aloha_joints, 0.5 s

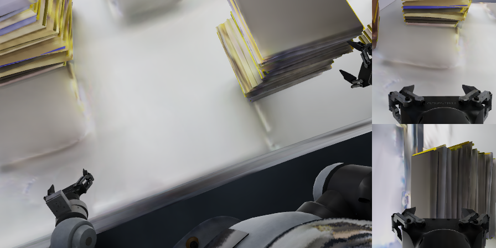R joints -128 67 99 112 153 -24 25, 228 -679 328, 86 -30 -41, -38 13 -91, 99. L joints 37 -30 37 -112 -81 14 -43, 530 192 140, 75 -13 -64, -18 -98 0, 102. Camera 115 49 1068, 31 -26 -91, -64 -77 0
[0.641, -0.520, 0.649, -1.948, -1.409, 0.239, -0.752, 1.00, -2.241, 1.166, 1.735, 1.947, 2.668, -0.424, 0.438, 0.97]

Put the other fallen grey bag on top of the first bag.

done
